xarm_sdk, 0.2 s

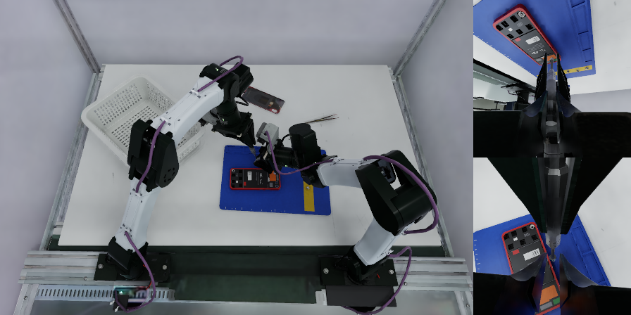R 321 -35 60, 38 81 -45, 90 -43 -1, 23. L 335 -7 134, -12 -23 -96, 91 -42 -2, 14. Camera -157 15 946, 48 1 -88, 2 -100 -1
right.set_servo_cartesian([320.6, -35.4, 59.5, -178.5, -63.1, 63.0])
right.set_gripper_position(211)
left.set_servo_cartesian([334.6, -7.0, 133.8, -179.1, 15.4, 65.4])
left.set_gripper_position(129)

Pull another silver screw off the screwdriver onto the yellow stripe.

right.set_servo_cartesian([319.3, -34.5, 64.9, -178.2, -63.9, 63.2])
right.set_gripper_position(213)
left.set_gripper_position(0)
